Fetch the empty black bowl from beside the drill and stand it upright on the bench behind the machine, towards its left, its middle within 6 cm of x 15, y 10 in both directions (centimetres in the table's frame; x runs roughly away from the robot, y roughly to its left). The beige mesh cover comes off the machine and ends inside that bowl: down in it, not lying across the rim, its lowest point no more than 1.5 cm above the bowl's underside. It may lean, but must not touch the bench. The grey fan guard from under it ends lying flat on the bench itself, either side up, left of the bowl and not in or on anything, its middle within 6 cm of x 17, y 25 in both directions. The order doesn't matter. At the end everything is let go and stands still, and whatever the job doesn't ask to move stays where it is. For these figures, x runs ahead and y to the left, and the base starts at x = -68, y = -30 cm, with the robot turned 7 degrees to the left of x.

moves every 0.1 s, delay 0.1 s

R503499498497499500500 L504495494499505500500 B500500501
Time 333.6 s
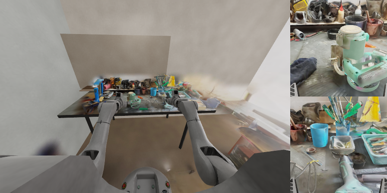C527 R565609447500537593600501500119e554593289 L447616442498544590600502501119e437594284 E500527

R507498495495499500500 L507490488499509501500
R512494494492498500500 L509485480499514502500
R514493492490497500500 L512484475498517502500
R517490492490498499500 L510482473497518502500
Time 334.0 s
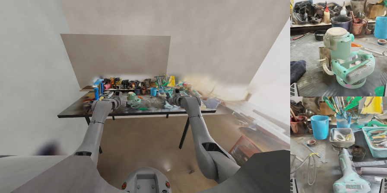C527 R568609444497548588600501503119e558591294 L452610435514545588598502483119e428592283 E500527

R517491492490498499500 L509481473498518502500
R516491492490498499500 L507479474498518502500
R519493489490498499500 L509479474498518503500
R510495495493499499500 L502486486499510502500
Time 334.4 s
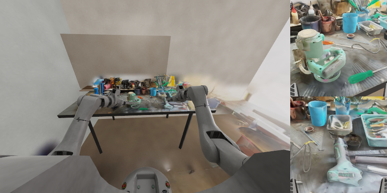C527 R572606441494558581600501506119e568585302 L459603424536549579590503457119e413585281 E500527

R521497490490500498500e571472513 L503487486500511502500
R529496486488499497500e572461516 L512484477498516502500
R537495484486500497500e569453517 L510482474498518503500
R543493483485501497500e562447517 L510482475499518503500
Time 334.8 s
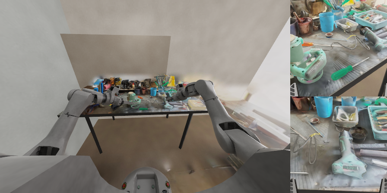C527 R573608438491567574599501511119e585576307 L464597416550552569580503440119e403576282 E500527

R547491484486502497492e552445516 L510484475499518503500
R548488487488502496492e541447514 L511484474498518504500
R543487491490502496490 L510485473499518504500
R534489491491502498494 L510484474499518504500
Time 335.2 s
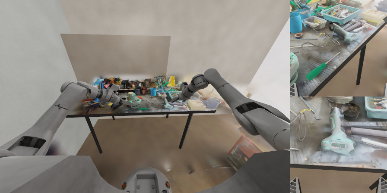C527 R586608431495580559599499511107e600559312 L470592404564556552561504421119e395564283 E500527

R530494488491502498487 L511488473499517504500e484464506
R532497487491502498490 L511487473499517504500e486463507
R531500486493503498482 L508491473500517505494
R530500487495504497487 L511491473500518505494
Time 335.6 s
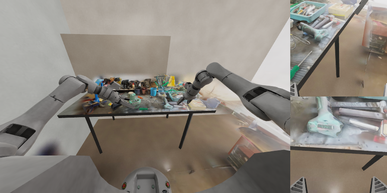C527 R597610425498588548600497509085e606548314 L477590392572561533539504408116e390552286 E500527

R527511486497505496478 L513495471499518506495e496470512
R525514486498506497485 L513494473500517506500e497469512
R522518486498505497478 L509491476501515505500
R519516488499504497486e515499487 L509493479501513504500
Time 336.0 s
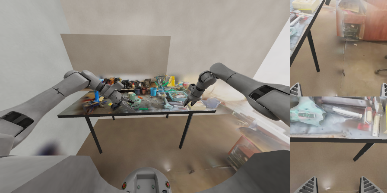C527 R607615419506589544600492502054e610547311 L483590379573567513514503401111e390543291 E500527

R514512490499503498493e516495487 L508496483500511503500
R513500497501503499500 L504495492501506502500e498478505
R509499500501502499485 L501493496502505502495
R508505497500502499485 L502495494501505502495
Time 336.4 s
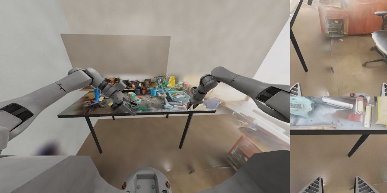C527 R611618416509589544600490499038e613546308 L486590373572569505503503400108e390537294 E500527

R508507495499502499493 L505497492500506501500
R506507495e508493495 L504496493500505501500
R505506496499501499500e508491494 L502495495501504501500
R506495502 L502496496501503501500
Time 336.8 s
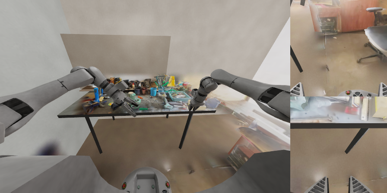C527 R614622414511590542599489498029e615546307 L488590370571571499496503400105e390533296 E500527

R504497501501502499500 L503497494500503501500
R504502497 L503497493500504501500e500484503
R503504497 L502496495500503500500e500483502
R502503498 L500493503
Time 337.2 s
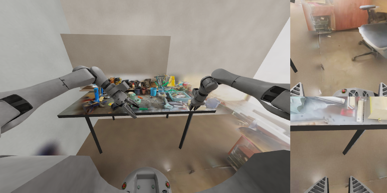C527 R616621414513590542599488496029e616545306 L489591367570571495491502400105e390529296 E500527

R500502499e503496498 L499495504
Re503496498 L500498502
R499496503
R499498502
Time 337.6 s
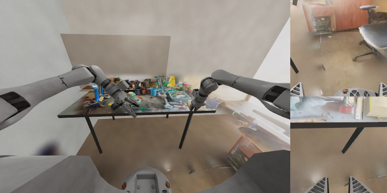C527 R616622413513590542599487496029e617544305 L489590368570571496491502400105e390527297 E500527

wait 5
B504503499
B509505498
B513508497
B517510496
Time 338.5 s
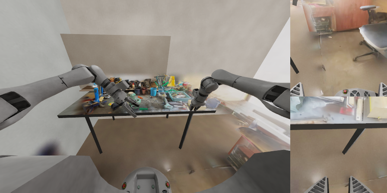C527 R616622414513590542599488496029e616544306 L489589368570571496492503400105e390527298 E500527

B518512496
B519512496
B519513496
B519512496
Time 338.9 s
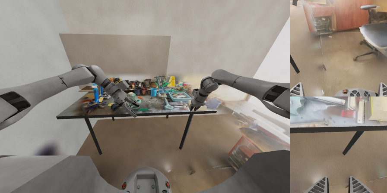C527 R613622409513590542599488496029e614544301 L487589363570571496492503400105e388527291 E500527

B520513495
B520513495
B520513496
B520513496
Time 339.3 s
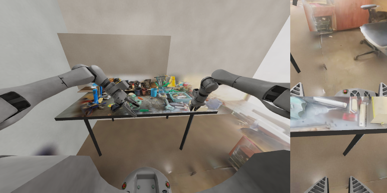C527 R616620415513590542599488497029e618542307 L489587368570571497493503400105e391525295 E500527

B519513496
B519513496
B519513496
B519512496
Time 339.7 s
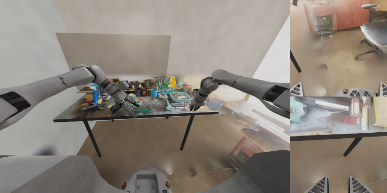C527 R617619410514590542599488493029e615541302 L489586367570571494489503401105e388524299 E500527

B520512496
B520512495
B520513495
B520513495
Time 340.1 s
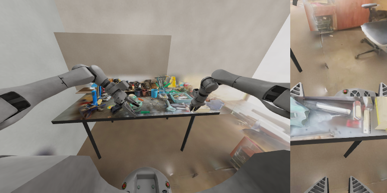C527 R614619414513590542599488497029e616541305 L487586366570571497493503400105e389524294 E500527

B519513496
B519513496
B519513496
B519513496
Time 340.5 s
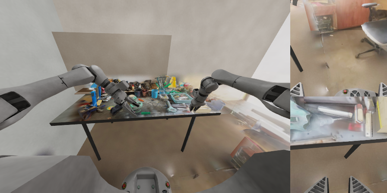C527 R611621415513590542599488497029e613543307 L485588369570571496492503400105e386526297 E500527

B520513496
B520513496
B520513495
B520513495
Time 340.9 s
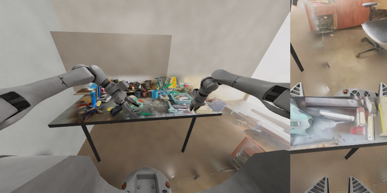C526 R613619413513590542599488495029e613541305 L486586368570571496491503400105e387524297 E500527

B519513495
B519513496
B519513496
B519512496
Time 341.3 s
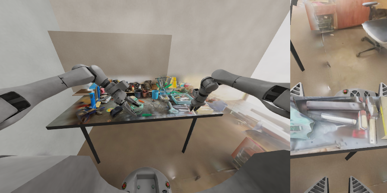C527 R613616413513590542599488496029e614538305 L486583367570571496492503400105e388521295 E500527

B520512496
B520512496
B520513496
B519513496
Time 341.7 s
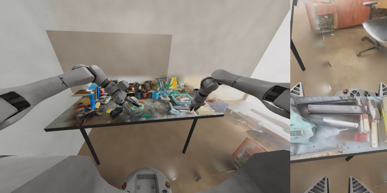C527 R613621413513590542599488496029e614543304 L487589366570571496492503400105e388527294 E500527

B519513496
B519513495
B519513495
B520513495
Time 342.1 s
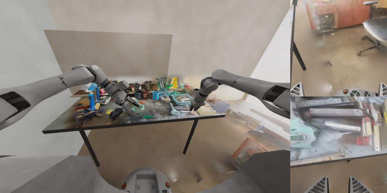C527 R610621413513590542599488496029e611542304 L484588367570571496492503400105e385526295 E500527

B520513496
B520513496
B519513496
B519513496
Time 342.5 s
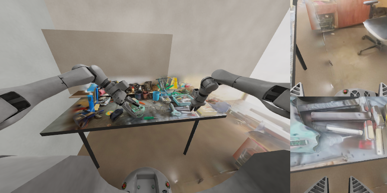C528 R614622413513590542599488496029e615544305 L487589367570571496492503400105e388527296 E500527

B519513496
B519513496
B519513495
B519513495
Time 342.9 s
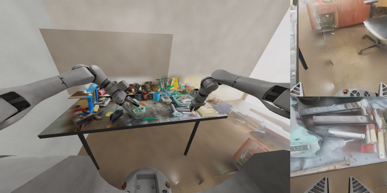C526 R613616417513590542599488497029e615538309 L487583370570571497492503400105e389521298 E500527

B519513495
B520513496
B520513496
B520513496
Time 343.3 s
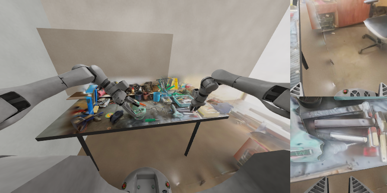C527 R615626414513590542599488495029e615548306 L488593369570571495491503400105e388531299 E500527

B520513496
B519513496
B519513496
B519513496
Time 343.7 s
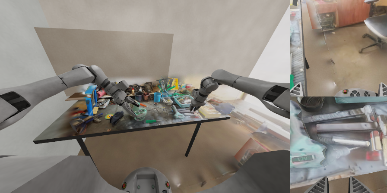C527 R615615412513590542599488495029e615537304 L488582367570571496491503400105e389520297 E500527

B519513496
B519513495
B519513495
B519513496
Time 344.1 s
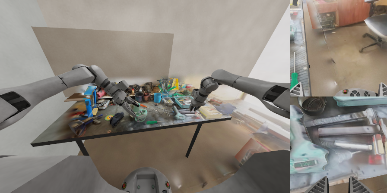C527 R614618412513590542599488496029e615540304 L488585366570571496492503400105e389523294 E500527

B519512496
B519512496
B519512496
B519513495
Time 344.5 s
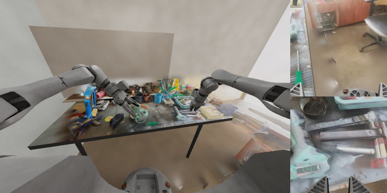C527 R614620414513590542599488497029e616542306 L488587367570571497492503400105e389525295 E500527

B520513495
B520513496
B520513496
B519513496
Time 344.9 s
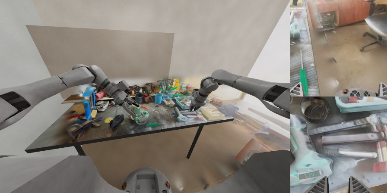C527 R614620415513590542599488496029e615541307 L487587369570571496492503400105e389525297 E500527

B519513496
B519513496
B519513496
B519513495
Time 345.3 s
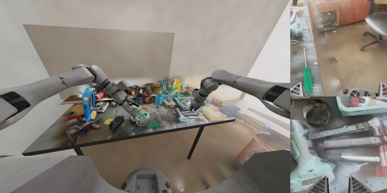C527 R614621412513590542599488495029e615543304 L487588367570571496491503400105e388526296 E500527

B519513495
B519513495
B519513496
B519513496
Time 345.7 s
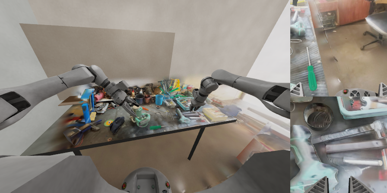C527 R614625413513590542599488496029e615546305 L487592368570571496491503400105e388530297 E500527

B519513496
B519513496
B519513496
B519513496
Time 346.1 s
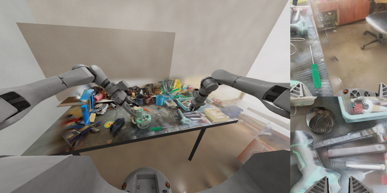C527 R615621415512590542599488497029e617543307 L489588368570571497493503400105e390526296 E500527

B520513496
B520513496
B520513495
B519513495
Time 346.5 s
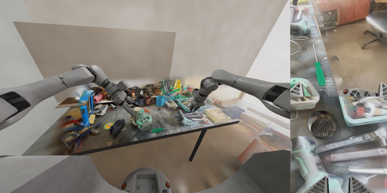C527 R614619415513590542599488497029e616541307 L488586368570571497493503400105e390524296 E500527

B519513496
B519513496
B519513496
B519513496
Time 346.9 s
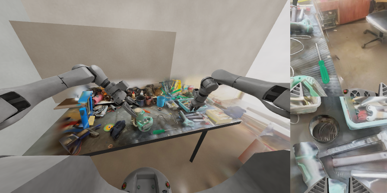C527 R614621410513590542599488495029e613542302 L486588366570571495490503401105e387526296 E500527

B519513495
B519513495
B519513496
B519513496
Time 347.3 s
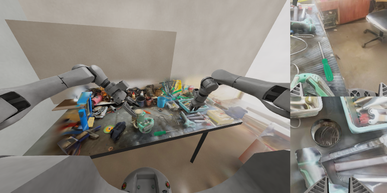C528 R613623413513590542599488497029e615545304 L487590366570571497493503400105e389528293 E500527

B519513496
B519513496
B519513496
B519513495
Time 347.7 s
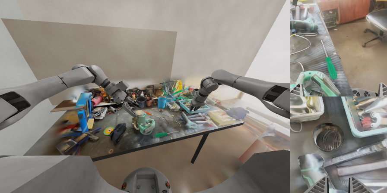C527 R615622413513590542599488495029e616543305 L489589368570571496491503400105e389527297 E500527

B519513495
B519513495
B519513496
B519513496
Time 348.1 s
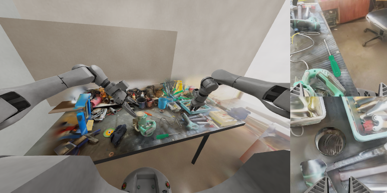C527 R612624416513590542599488496029e613545308 L485591371570571496492503400105e386529299 E500527

B519513496
B519513496
B519513496
B519513496
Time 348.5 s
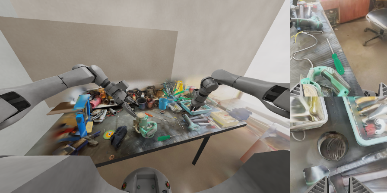C527 R620620412513590542599488496029e620542304 L493587367570571496491503400105e394525296 E500527

B519513496
B519513495
B519513495
B519513496
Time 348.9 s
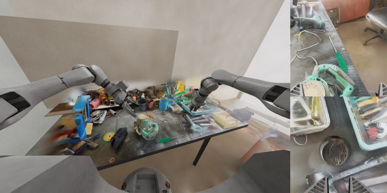C527 R612616412513590542599488495029e611538304 L485583368570571495490503400105e385521298 E500527

B519513496
B519513496
B519513496
B519513496
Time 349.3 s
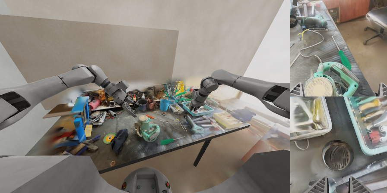C527 R614623414513590542599488496029e616544305 L488590368570571496492503400105e389528296 E500527

B519513495
B519513495
B519513496
B519513496
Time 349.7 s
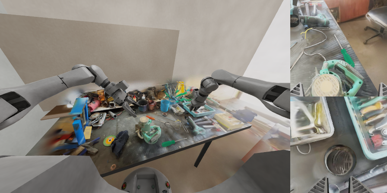C527 R615618409513590542599488496029e616540301 L489585364570571496492503400105e390523292 E500527

B519513496
B519513496
B519513496
B519513495
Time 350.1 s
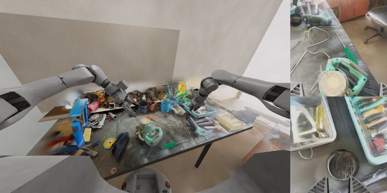C527 R613619414513590542599488496029e615541306 L487586368570571496492503400105e388524296 E500527

B519513495
B514511497
B510509498
B506506499
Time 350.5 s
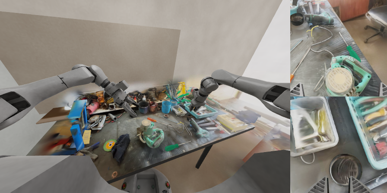C527 R614623413513590542599488496029e616545305 L488590367570571496492503400105e389528295 E500527

B504504499
hold
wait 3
R500509503 L505508499500501502500
R500518506 L510516498501502504500
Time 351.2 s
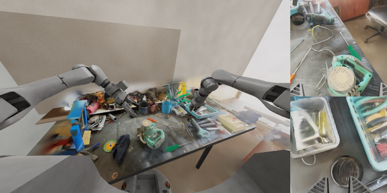C527 R612626415513590543599488496029e613548307 L486594368569572496492502400105e388531297 E500527

R499528507 L515521498501503506500
R498530507 L516521498501503506500e510493514
R498527506 L515517498501503504500e509489513
R499516503 L509503502502502502500
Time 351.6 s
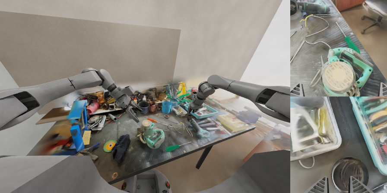C527 R612636418513590542599488496029e610551308 L491604366563577494488502401105e390531301 E500527

R499513503 L508502502
R500514503 L508508500501501502500
R499515503 L507511499500501503500e506492508
R499512502 L506508499e506489507
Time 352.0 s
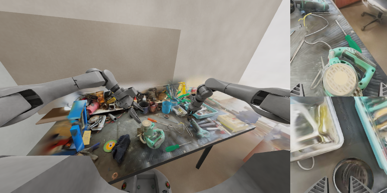C527 R611640419513590542599488496029e608552309 L493607366561579493486501401105e392529304 E500527

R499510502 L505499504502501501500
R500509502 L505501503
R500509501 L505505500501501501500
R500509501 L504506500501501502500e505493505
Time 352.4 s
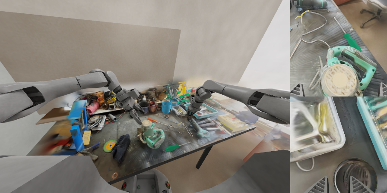C527 R611643420512590542599488496029e607553310 L495608367560580493485503401105e394526305 E500527

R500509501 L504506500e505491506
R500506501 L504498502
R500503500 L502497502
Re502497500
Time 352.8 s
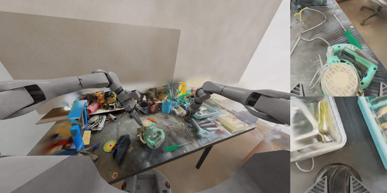C527 R611645421512590542599488496029e606554310 L496609367559581493485503401105e395525306 E500527

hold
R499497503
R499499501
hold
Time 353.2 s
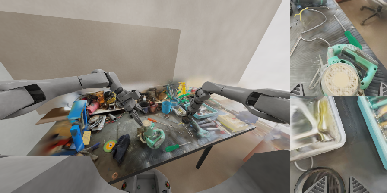C527 R611645421513590542599487497029e607553310 L496609367559581493485503401105e395525306 E500527

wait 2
R487501497
R477500495
R482500496
R486501497
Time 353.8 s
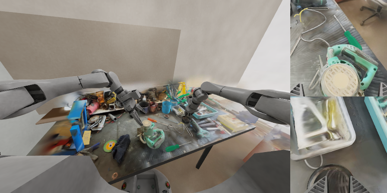C527 R605645419512590542599488497029e607554309 L496609367559581493485503401105e395525306 E500527

R485500497
R484500497
R486500497
R490500498
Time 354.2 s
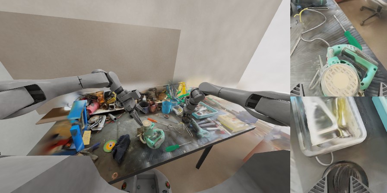C527 R599645417513590542599488497029e607555309 L496609367559581493485503401105e395525306 E500527

R492500499
R493499499
R492499499
R493499500
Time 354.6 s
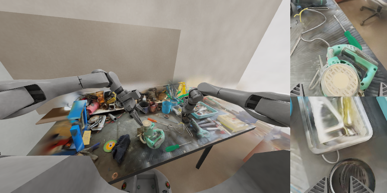C527 R597645416513590542599487497029e607556308 L496609367559581493485503401105e395525306 E500527

R493500500
R495500500
R496500501
R498499501
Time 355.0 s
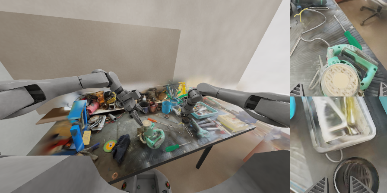C527 R595646416513590542599487497029e607556308 L496609367559581493485503401105e395525306 E500527

R498499501
hold
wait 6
R500506503 L505505499
R500512506 L510509497
